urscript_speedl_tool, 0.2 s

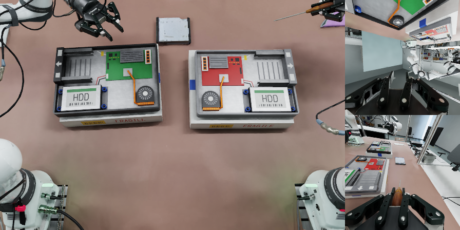R 529 815 728, -76 61 20, 11 -19 98, 24. L -185 714 551, 71 4 -71, 71 0 71, 40. Camera 1042, 0 94 35, 100 0 0

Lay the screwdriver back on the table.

speedl(in_tool([-0.092, 0.083, 0.046, -0.21, 0.33, 0.26]), a=5) # right
rq_move(255) # right
speedl(in_tool([0.000, 0.000, 0.000, 0.00, 0.00, 0.00]), a=5) # left
rq_move(141) # left
